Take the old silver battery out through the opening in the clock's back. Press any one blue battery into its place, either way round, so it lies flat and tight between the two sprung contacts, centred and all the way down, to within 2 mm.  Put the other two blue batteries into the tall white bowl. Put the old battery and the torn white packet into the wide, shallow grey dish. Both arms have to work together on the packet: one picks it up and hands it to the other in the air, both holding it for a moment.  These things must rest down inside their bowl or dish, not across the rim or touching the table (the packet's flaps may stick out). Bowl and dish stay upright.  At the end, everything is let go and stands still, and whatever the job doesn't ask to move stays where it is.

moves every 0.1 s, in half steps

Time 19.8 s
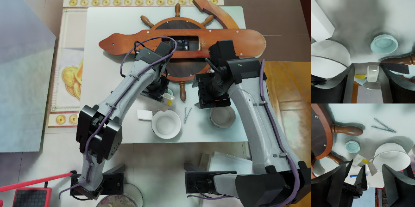C576 R540660295500600506506506400064 L510680298507599490539507592041

R478528499489530509500 L523448505511470489490
R479526497489524508500 L521450505511474489490
R481524494489520508500 L519448506513478488490
R483528492487520508500 L519448504513480488490
R483530490487520506500 L521446503512480486490
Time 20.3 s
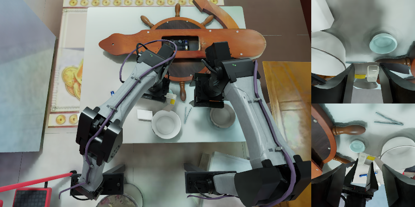C576 R537663296496600505492505400064 L512680298507599490525507597041

R483528490487518506500 L521446503512480486490
R481528490487518506500 L521448503510480487490
R487522490487514506500 L517448504513486488490
R491520489488510504500 L515448504513492488490
R492516487490506503500 L511448505513496488490
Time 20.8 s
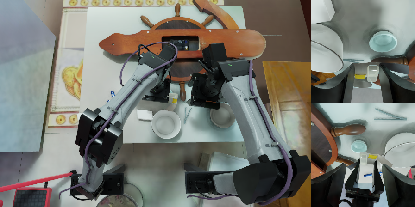C576 R536665297494600504484503401064 L513679298508599491516508598041

R494514485490504501500 L509448505513498488490
R496514484490502501500 L509448505513498488490
R496512484490502501500 L509448505513498488490
R496512484490502501500 L509452505513500488490
R496510486492500501500 L506466503509500491490
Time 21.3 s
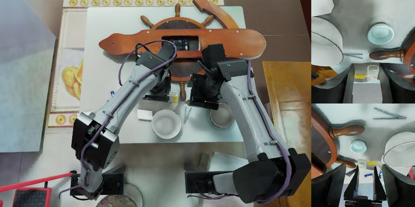C576 R535666297493600502483501402064 L514674298512599495515503599041

R498506488494500501500 L506484501505500495490
R501502490
R501500492 L500506500
R501500494 L500504500
R501500494 L500504500
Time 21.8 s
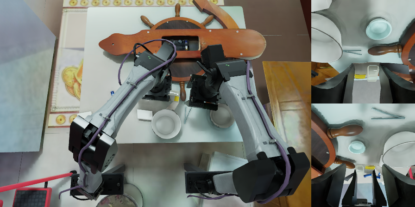C576 R535667296493600501483499402064 L515672299514599497515501599041

R501500494
R501500494
R501498496
hold
hold
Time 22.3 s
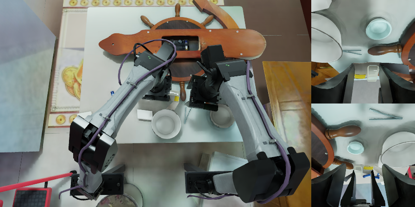C576 R535667295493600499483498402064 L515672299514599497515501599041

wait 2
R488508504
R481518507
R479518509
R480520515
R481516521
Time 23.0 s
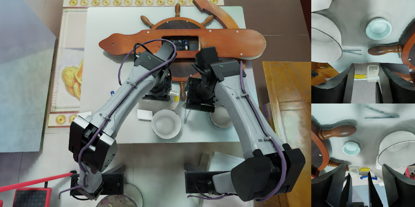C576 R532669294493600496483495402064 L515672299514599497515501599041

R479516523506502501500
R479514527508502501500
R479512527508502501500
R480508529510502501500
R480506529510502501500
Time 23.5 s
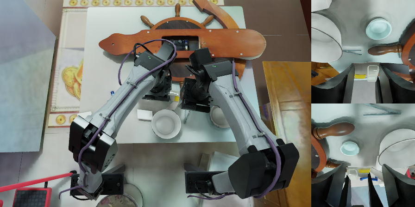C576 R529671294494600495483494402064 L515672299514599497515501599041

R481504527510500501500
R487502526510500501500
R491500525510500501500
R493500525508500501500
R495500525508500501500
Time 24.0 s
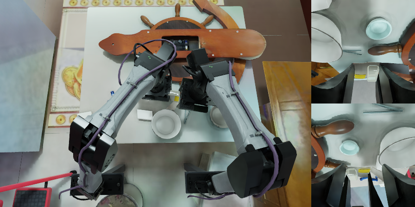C576 R528672294494600495483494402064 L515672299514599497515501599041

R495500525510500501500
R495496525510500501500
R497494521508500501500
R498494514506500501500
R499494510
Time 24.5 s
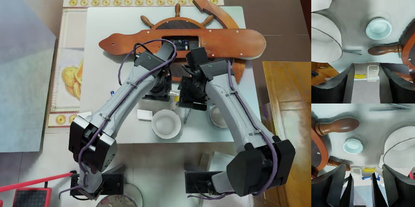C576 R527672296493600498483497401064 L515672299514599497515501599041

R499496506
R501498504
hold
hold
R502500498500500500460
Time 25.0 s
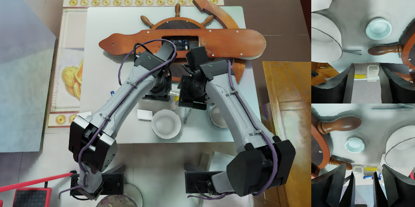C576 R527672297493600499483498401057 L515672299514599497515501599041

R502500498500500500460
R502500498500500500460
R500500500500502500460
R500500500500502500460
R500500500500502500460
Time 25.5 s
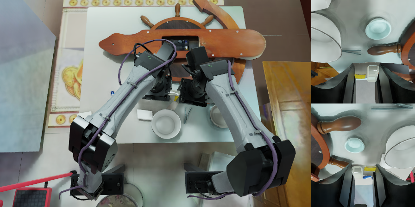C576 R527672297493600499483498401041 L515672299514599498515500599041

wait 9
L500502498498500500524
L498502498498500500524
L498502498498500500521
L500496500
R501500496 L500492498
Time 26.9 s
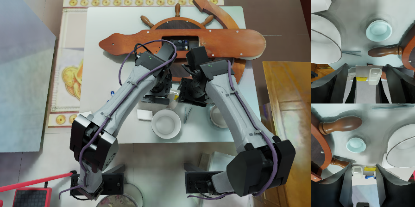C576 R527672298493600500480498402041 L515674299513599497515501599063

R501500494498494500490 L500492498
R501500496 L472482504
R501500496 L445474509
R501500496 L423460510502504500500
R501500496 L408448508504504499500
R517504494500484498490 L412424493513516504500
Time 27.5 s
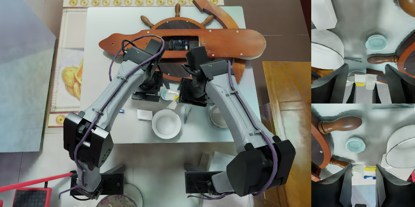C576 R526672297493600500483498401041 L504673301511599494515504599063

R533506490500472498490 L423406480521528509500
R535508489500470498490 L443412477522528511500
R545510486500466498490 L438416476524530517500
R546512480497460496490 L429422479525530521500
R540510481498464498490 L433430483523526521500
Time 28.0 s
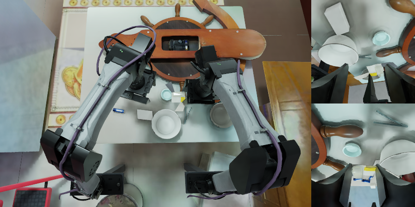C576 R532672297493600499500499400041 L497661297507600501531497595063

R542510482500460498490 L427422483525528521500
R544512480499458496490 L423416482527530523500
R540512481499462496490 L430424487525526521500
R544510482499460496490 L426416488527528523500
R548512484499458496490 L424412486529530522500
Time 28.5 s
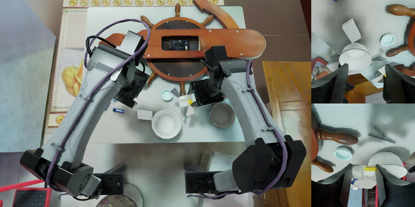C576 R540673295493600498525500403041 L486651293497599511550492587063

R544512484499462496490 L430418491529526520500
R546514484499460496490 L428410489533528520500
R548516482499458496490 L424406490533530522500
R544514484499462496490 L432414493531526520500
R548516484499460494490 L428410491531526522500
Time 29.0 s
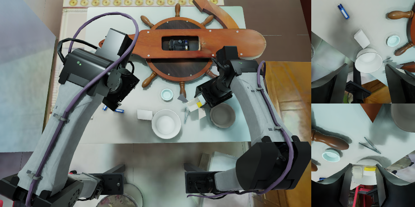C576 R547674293494600498545501411041 L477640290491597522564488576063

R551516485499458494490 L426408490533528522500
R545518486499464494490 L432416491531526520500
R549520486499462494490 L428412489533526522500
R551520485499458494490 L426406488535530524500
R545518490499462496490 L432416491531526520500
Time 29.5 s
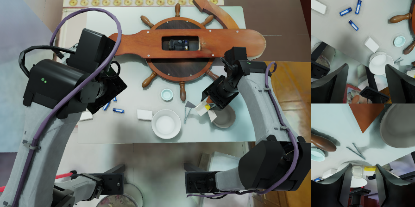C576 R555675291495600498566502425041 L467629287487592536579488560063

R549520490499460494490 L430410491533526522500
R551522489499458494490 L428406489535528524500
R547520490499464494490 L436416490533524522500
R547520490499462496490 L432410487535526522500
R549522490499458496490 L430406487535528522500
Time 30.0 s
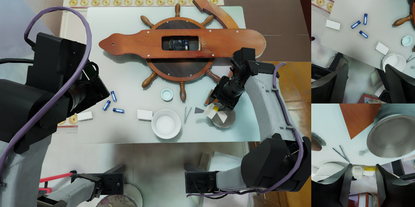C576 R563676289497600498582502443041 L457618284485587547589491544063

R543522490499462496490 L436412490533526520500
R543522490499460494490 L438408490535528520500
R541522491499458494490 L442406485537532521500
R537520491499464494490 L450414488535530518500
R543528490499464496490 L452408488537532517500
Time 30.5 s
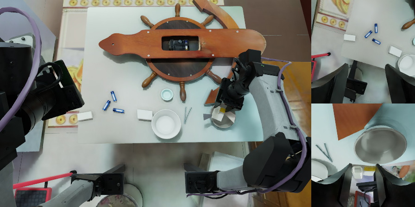C576 R569677288498600499593502464041 L445608280485580558596498528063

R545532490499464496490 L457408492538532515500
R545534490499464496490 L459410493536532515500
R534528496501474496490 L475426497534526512500
R522520499501484496490 L484428500532524512500
R514514502501492496490 L484434500532522510500
